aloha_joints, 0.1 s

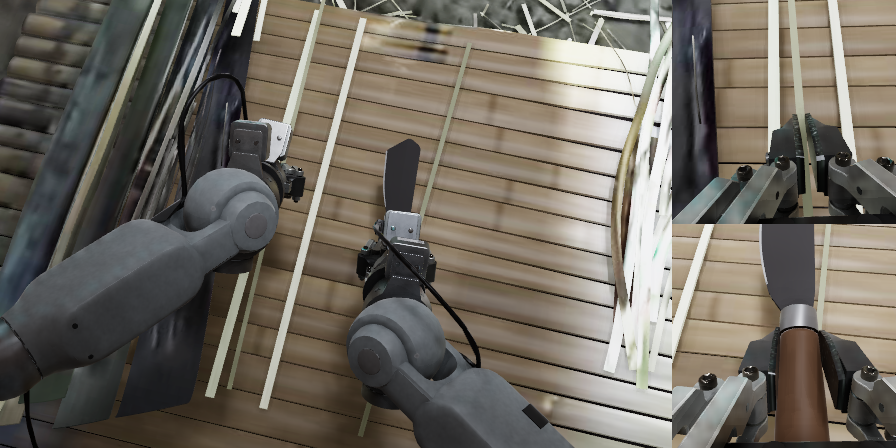R joints -17 72 -35 83 83 -26 58, 652 4 80, 70 6 -71, 8 -100 -1, 27. L joints 3 -60 42 -70 -98 30 -45, 722 176 73, 60 1 -80, 3 -100 1, 5. Camera 112 -32 1223, 43 9 -90, 21 -98 0
[0.057, -1.046, 0.734, -1.225, -1.712, 0.520, -0.786, 0.05, -0.291, 1.252, -0.613, 1.448, 1.456, -0.455, 1.016, 0.27]

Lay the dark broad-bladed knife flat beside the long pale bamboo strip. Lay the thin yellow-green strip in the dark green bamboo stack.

[0.023, -1.007, 0.778, -1.218, -1.726, 0.511, -0.741, 0.00, -0.259, 1.314, -0.657, 1.376, 1.462, -0.413, 1.038, 0.00]
